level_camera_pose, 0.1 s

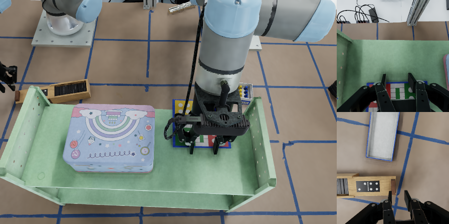R -514 718 484, 1 100 0, -97 0 -23, 30. L 101 517 199, 0 94 -34, -100 0 0, 51. Camera 807, 4 87 49, 100 -5 0
R372680371501600500403500477030 L525629300500594466400500500051

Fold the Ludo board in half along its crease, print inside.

L525629300500594466400500500048
